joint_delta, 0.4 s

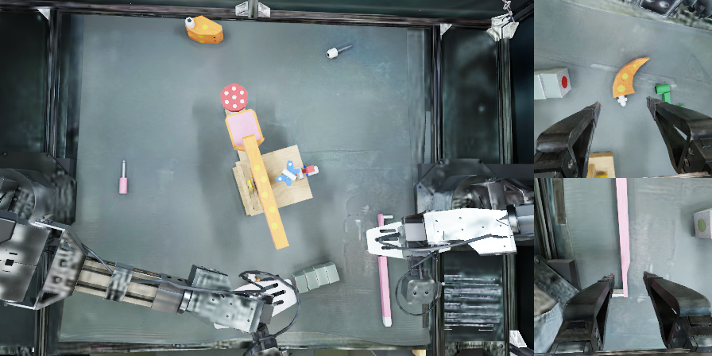R joints 10 -23 57 18 56 -91, -83 -293 71, -25 -6 -97, -4 100 -5, 34. L joints -18 31 -15 -9 66 57, -183 -13 71, -16 -6 -99, -30 95 -1, 57. Camera 10 10 846, 5 -6 -100, 1 -100 6

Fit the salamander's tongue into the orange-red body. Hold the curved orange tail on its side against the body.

R508510503500494503501 L500500500500500500501
